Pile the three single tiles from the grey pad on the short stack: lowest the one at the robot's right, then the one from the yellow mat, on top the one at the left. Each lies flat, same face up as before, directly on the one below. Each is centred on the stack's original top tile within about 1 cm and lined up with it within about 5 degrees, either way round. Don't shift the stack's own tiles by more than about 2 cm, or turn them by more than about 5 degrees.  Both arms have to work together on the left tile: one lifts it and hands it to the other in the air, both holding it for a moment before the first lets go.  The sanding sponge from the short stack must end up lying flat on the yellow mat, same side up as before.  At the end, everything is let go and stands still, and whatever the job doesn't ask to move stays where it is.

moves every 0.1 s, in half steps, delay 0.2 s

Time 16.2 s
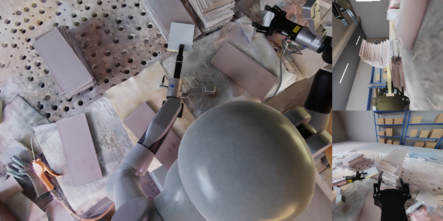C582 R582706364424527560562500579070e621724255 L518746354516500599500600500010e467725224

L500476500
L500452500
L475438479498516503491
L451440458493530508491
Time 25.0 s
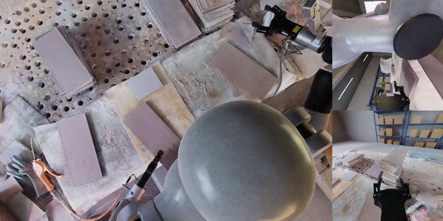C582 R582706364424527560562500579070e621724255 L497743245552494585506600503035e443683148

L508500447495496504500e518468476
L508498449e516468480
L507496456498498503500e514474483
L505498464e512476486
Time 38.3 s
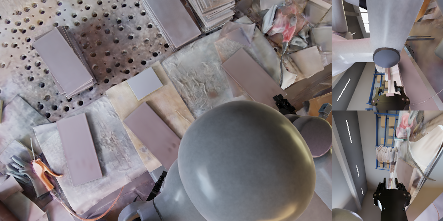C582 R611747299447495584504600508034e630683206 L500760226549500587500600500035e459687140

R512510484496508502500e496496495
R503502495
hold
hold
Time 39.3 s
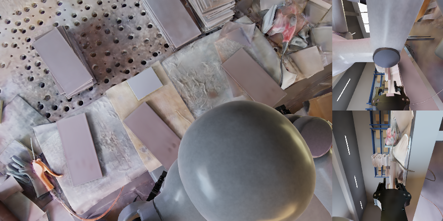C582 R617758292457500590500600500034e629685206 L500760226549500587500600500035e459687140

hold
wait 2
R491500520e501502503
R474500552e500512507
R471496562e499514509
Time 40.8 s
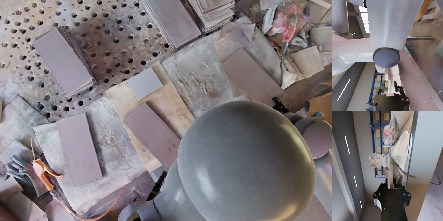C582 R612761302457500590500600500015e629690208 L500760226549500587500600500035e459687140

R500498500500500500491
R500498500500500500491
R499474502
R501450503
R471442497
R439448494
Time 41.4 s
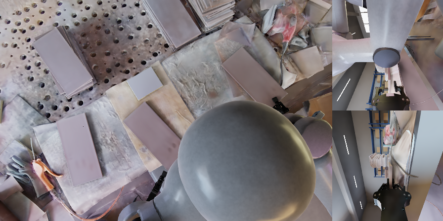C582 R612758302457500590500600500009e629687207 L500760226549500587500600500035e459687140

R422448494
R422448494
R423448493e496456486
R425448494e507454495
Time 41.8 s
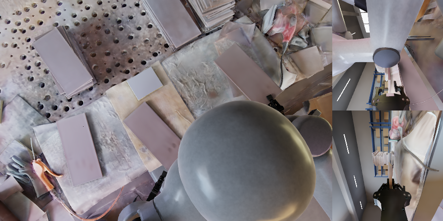C582 R600747302457501590501600500009e626679201 L500760226549500587500600500035e459687140

R421450493
R421448496
R423448497e508468502
R423448497e521472512
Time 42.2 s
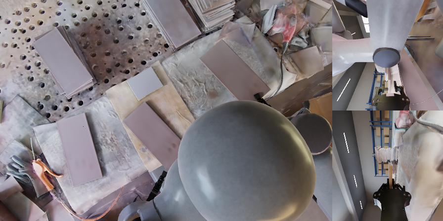C582 R584737301457501590501600500009e625671199 L500760226549500587500600500035e459687140

R450470494
R485488498
hold
hold
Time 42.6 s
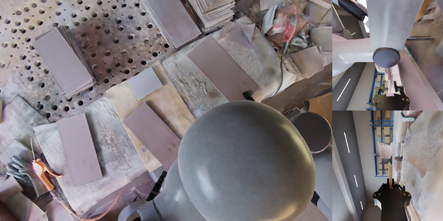C582 R572729301457500590500600500009e626666199 L500760226549500587500600500035e459687140

hold
R496502502e502506501
R490508510e502522504
R480516523502502501491e506542510
R468524535e507564516
R455528546501504503491e508580523
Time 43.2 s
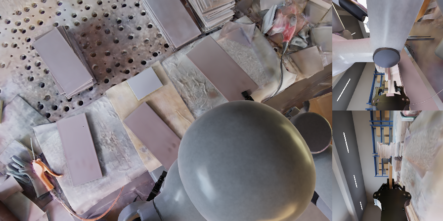C582 R571730302458501591501600499009e627669200 L500760226549500587500600500035e459687140

R446528557e504592533
R437526565500504504491e501602542
R432522574e498608555
R424514579502502504491e491610567
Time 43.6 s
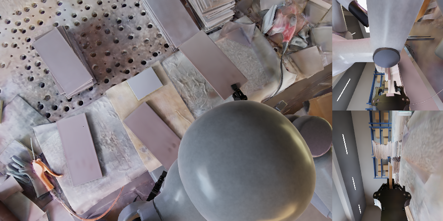C582 R563737312461502592501600498009e628684205 L500760226549500587500600500035e459687140

R421508584502504501491e485608577
R419498585502504501491e481604588
R419488587503502502491e476594597
R425480586503504502491e470584603
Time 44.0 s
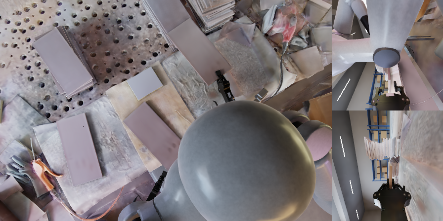C582 R549742327464504593501600496009e626705219 L500760226549500587500600500035e459687140

R431472583504504500491e468572604
R436466579504504500491e468558604
R445464575504506500491e467546601
R453462565504504500491e468534590
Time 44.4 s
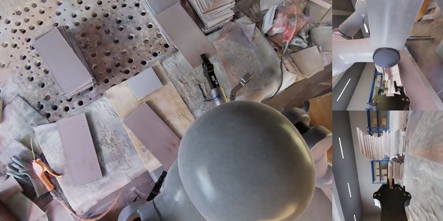C582 R536741343468505595501600495009e621721238 L500760226549500587500600500035e459687140

R462462557504504500491e473522579
R473466547504504500491e478514566
R480472535503502499491e483508550
R488482521e490504529
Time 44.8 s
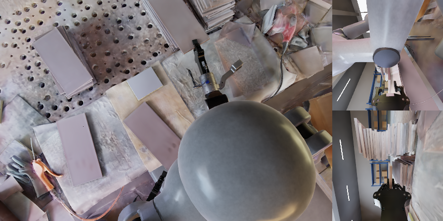C582 R528735356472505596501600495009e616727255 L500760226549500587500600500035e459687140

R494488510e493502512
R498494503
R499496502
R499494502
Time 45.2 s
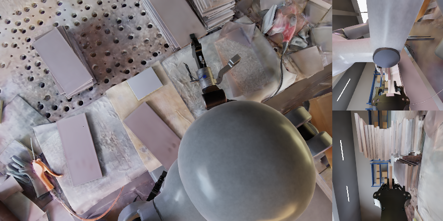C582 R526733359473505596502600496009e614728260 L500760226549500587500600500035e459687140

R499496502
R499494502
R499496502
hold
R499516502e492504493
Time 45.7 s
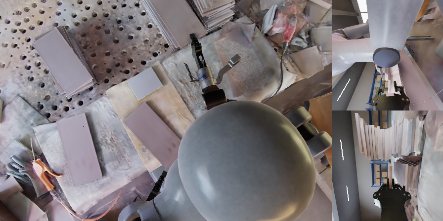C582 R526733359473504596502600496009e614728260 L500760226549500587500600500035e459687140

R499550502e486506485
R503566499e485506482
R504542498e491504488
R503512499
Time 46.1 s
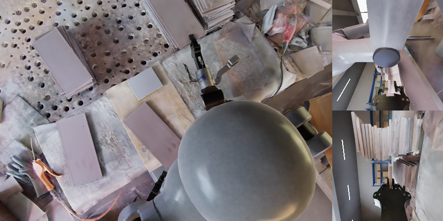C582 R525738359472503596501600497009e612729259 L500760226549500587500600500035e459687140

hold
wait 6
R501506498500502500491e496502495
R504518498e493502492
R504520498e493502492
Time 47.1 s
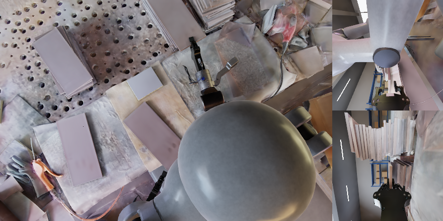C582 R526741359473504596502600496009e612729257 L500760226549500587500600500035e459687140

R503514499e496502495
R500504500
hold
hold
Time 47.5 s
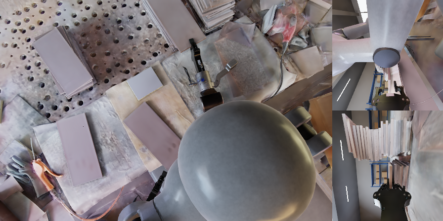C582 R526744359474504596502600496009e611729256 L500760226549500587500600500035e459687140

hold
R500500500500500500534
R500500500500500500534
R500502500500500500527
R500502500500500500508
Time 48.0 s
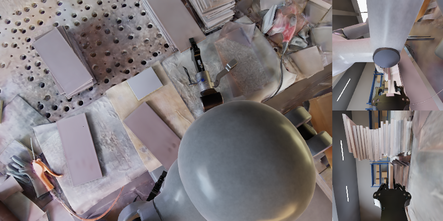C582 R526744359474504596502600497025e611729256 L500760226549500587500600500035e459687140

hold
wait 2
R506502490
R512502479
R516500472
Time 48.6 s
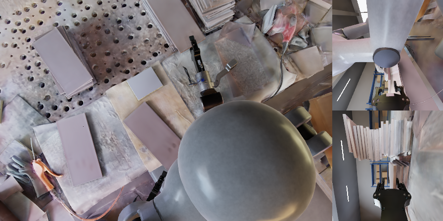C582 R526744359474503596502600497042e611729255 L500760226549500587500600500035e459687140

R516500472
R516500472
R516500472
R511486481
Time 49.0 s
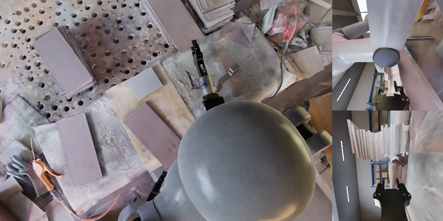C582 R529744354474504596501600497042e614728252 L500760226549500587500600500035e459687140

R507470488
R497476505e496502495
R490492517e481508501
R488500525
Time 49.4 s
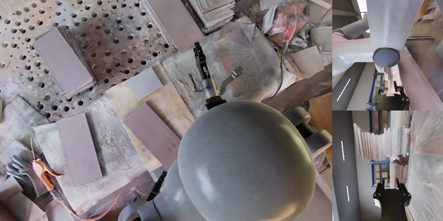C582 R531740351474504596502600497042e616726251 L500760226549500587500600500035e459687140

R485496526
R485496526
R485496526
R485496526
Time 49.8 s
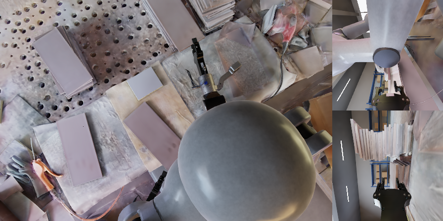C582 R528740356474504596502600496042e613728252 L500760226549500587500600500035e459687140

R487496522
R493498512
R498498503
hold
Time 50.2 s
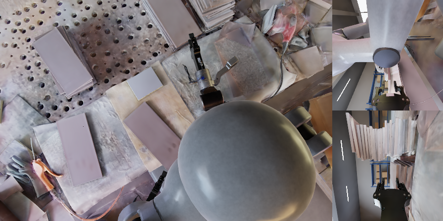C582 R525740360474504596502600497042e610729255 L500760226549500587500600500035e459687140

hold
R508456486
R517414471
R511436476
R503482490
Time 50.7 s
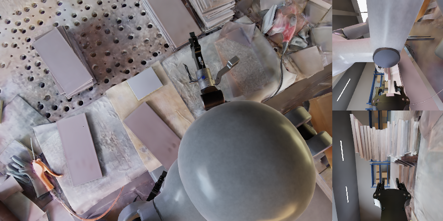C582 R526734359474504597502600496042e611729256 L500760226549500587500600500035e459687140

hold
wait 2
R516484480500484500491
R532466461500468500491
R545462454501464498494
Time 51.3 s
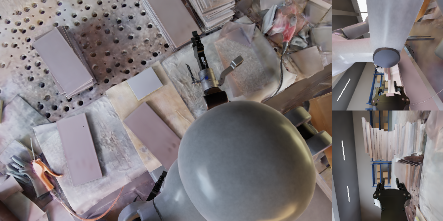C582 R527729356471504596501600496041e617726256 L500760226549500587500600500035e459687140

R544464452501464498500
R526482471502480497500
R510500490500494496500
hold
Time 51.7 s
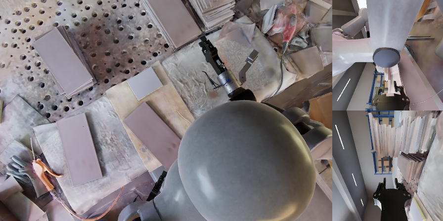C582 R534721348450503586501600497034e637712254 L500760226549500587500600500035e459687140

hold
hold
R498498499503498499500e500500500
R494496499505494499500e502498504
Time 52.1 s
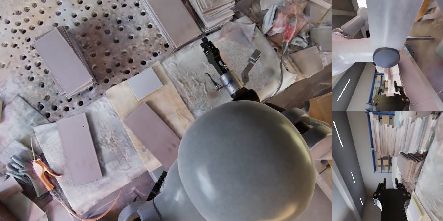C582 R535721347448503586502600497034e639710254 L500760226549500587500600500035e459687140

R486496496512488495500e507494508
R479498492517480494500e510490515
R474500489520474493500e514486520
R472504484522468490500e515482522
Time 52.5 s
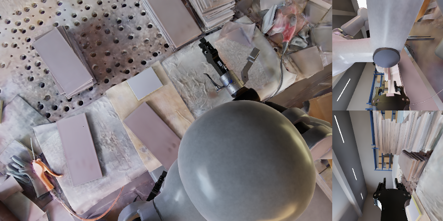C582 R532720346442499582503600503034e640709255 L500760226549500587500600500035e459687140

R473508475522462490500e517478526
R479514469522458490500e518476529
R485522461519454490500e519474532
R495528458515452490500e518470533
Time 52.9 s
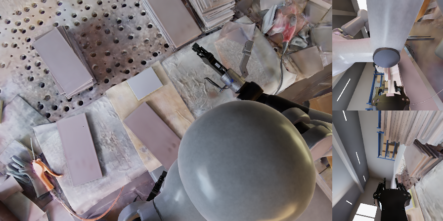C582 R526720341423491563505598520034e643705260 L500760226549500587500600500035e459687140

R507532456510452490500e517468535
R521532456506452490500e517466535
R533530459500454488500e515466534
R546526464494456490500e512466535
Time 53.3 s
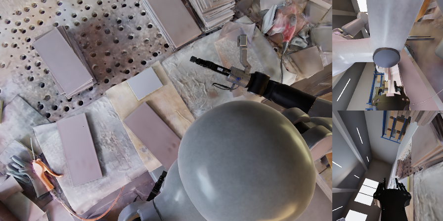C582 R525725331405491530501595531034e646699267 L500760226549500587500600500035e459687140

R554520471489458491500e509466536
R559512481486464492500e508466535
R561500491483468493500e507466532
R559494497482472492500e505468531
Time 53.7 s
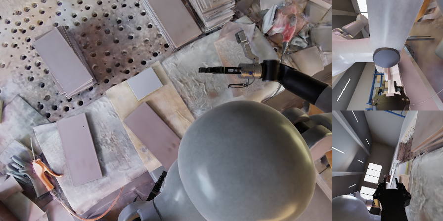C582 R534729322400497498497597524034e649692274 L500760226549500587500600500035e459687140

R555486504482478492500e504470525
R550482510482484494500e503474523
R543482513484488495500e502478520
R534484513487492495500e500482516
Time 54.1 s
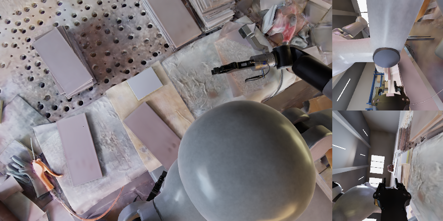C582 R546727321402500479497600510034e650686280 L500760226549500587500600500035e459687140

R524486511490494497500e500486512
R515494506494496499500e500492507
R504498505e501498503
hold
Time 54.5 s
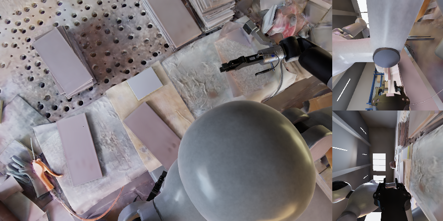C582 R552724323404500473499600500034e650683283 L500760226549500587500600500035e459687140

hold
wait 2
L512502519e506510501
L534502557e518528506
L539496569e521532508
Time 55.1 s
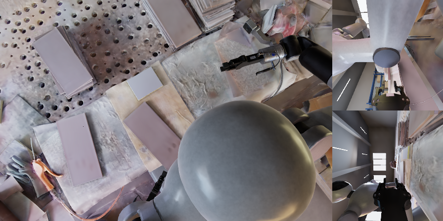C582 R553723323404499473499600500034e650683283 L501760227549500587499600500035e460688140

L521492540e513518505
L507496511
hold
hold
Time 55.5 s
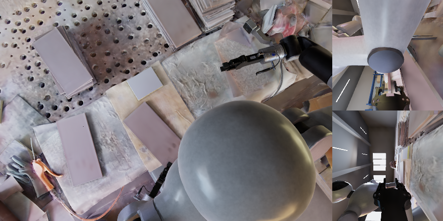C582 R553723323404500473500600500034e650683283 L506760236549500587499600500035e462692141

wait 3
L500500500500500500465
L500500500500500500465
L500500500500500500478
L500498500500500500491
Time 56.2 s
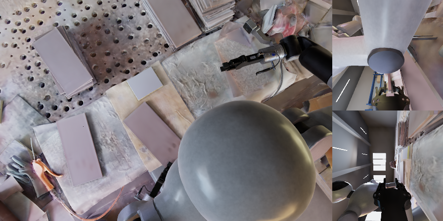C582 R553723323404500473500600500034e650683283 L506760236549500587500600500016e462692141

L500498500500500500491
L500498500500500500491
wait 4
L497478501
L497454501
L501444498
L502444497
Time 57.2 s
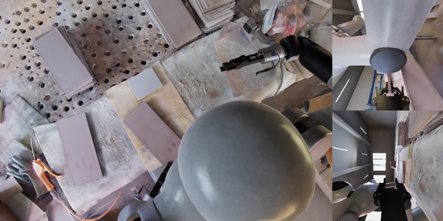C582 R553723323404500473500600500034e650683283 L506757236549500587500600500010e461689140

L504452521498512499491
L508458546497524498491
L506456561499528497491
L505456563501528498491
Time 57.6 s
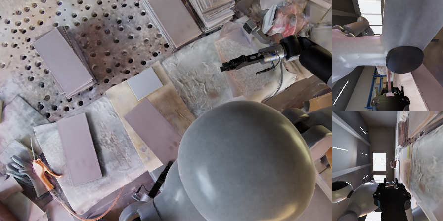C582 R553723323404500473500600500034e650683283 L507747239554501584501600498010e455682140

L500472539502516501491
L495488516
hold
hold
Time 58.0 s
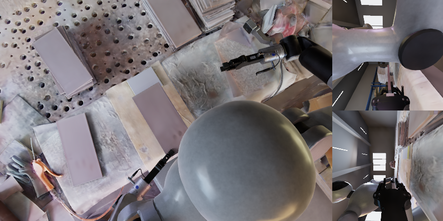C582 R553723323404500473500600500034e650683283 L508740248566501575502600497010e448684145

hold
L482482519
L465466537
L458458545
L461460544
L476476525
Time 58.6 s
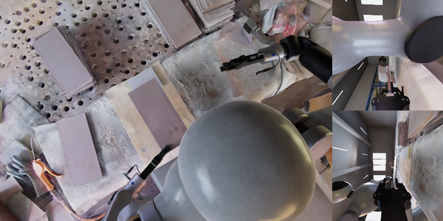C582 R553723323404500473500600500034e650683283 L503736253566501576502600496010e445683146

L493492508
hold
hold
L498500503e502504501
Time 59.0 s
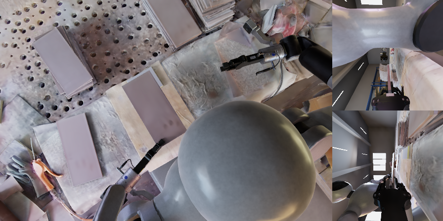C582 R553723323404500473500600500034e650683283 L499732257566501575501600497010e442682148

L490506513500496500491e503512502
L478514529500490500491e510524503
L469522545500486500491e514538508
L463524560501482498491e515550513
L461524572502480497491e517560522
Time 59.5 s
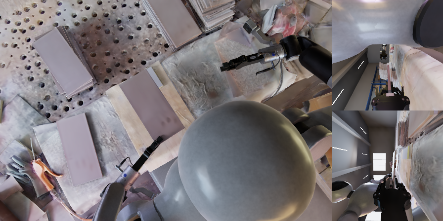C582 R553723323404500473500600500034e650683283 L497734261563502578501600497010e443685149

L464524583501482494491e516570532
L467520597502482492491e515576546
L476514609504484493491e513578561
L487508618505488491491e510578575
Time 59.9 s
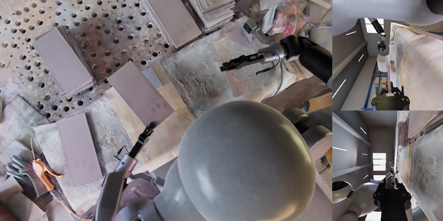C582 R553723323404500473500600500034e650683283 L489740276552500585505600496010e446697155

L501498626504494489491e507576592
L515488634503498490491e503568606
L531474638505504491491e498556619
L545464637506508494491e495542629
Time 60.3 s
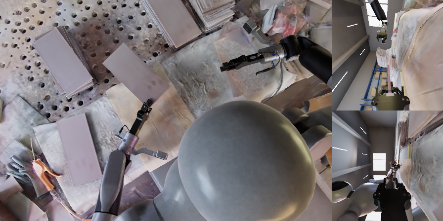C582 R553723323404500473500600500034e650683283 L487742299546497589512599497010e448712170

L557456633505512499491e495528633
L567450624503514502491e495512633
L571446613501516505491e494498630
L574444600502518508491e495486624
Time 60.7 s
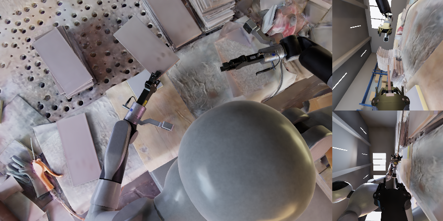C582 R553723323404500473500600500034e650683283 L497737326551494586516599498010e447719195

L572446588504516509491e498476615
L566450573505514512491e499470601
L556458558502512513491e500468583
L545466547500510512491e500470567
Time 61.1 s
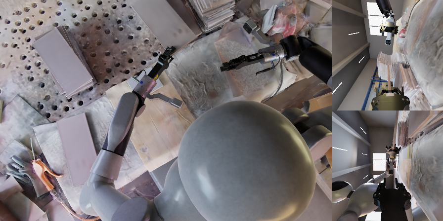C582 R553723323404500473500600500034e650683283 L511727345561497579510599497010e446717218

L534474533501508510491e501476549
L518484520501504505491e502486529
L509492508e502494513
L503500502
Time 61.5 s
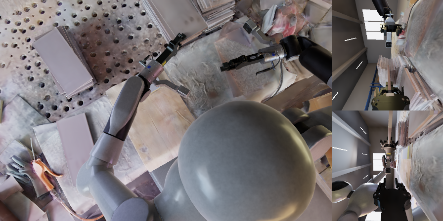C582 R553723323404500473500600500034e650683283 L519722353566501575502600497010e446712230

hold
L503498502
L502498501
L500520504e507502504
L499568506e521512508
L502608501e533518510
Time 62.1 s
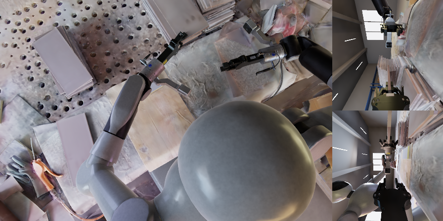C582 R553723323404500473500600500034e650683283 L520722354566501575502600497010e447711232

L507600492e531516506
L506550494e515508502
L504512498
hold
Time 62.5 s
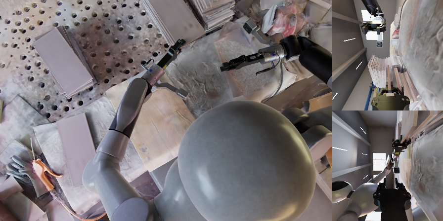C582 R553723323404500473500600500034e650683283 L519738354566501575501600497010e451713233

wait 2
L502508497e502502501
L504518493e504502500
L504522493500502500491e506504501
L502514497e504502500
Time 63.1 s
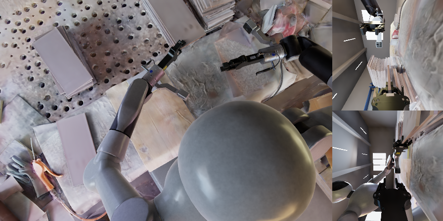C582 R553723323404500473500600500034e650683283 L520739354566501575502600497010e452714233

hold
hold
hold
hold
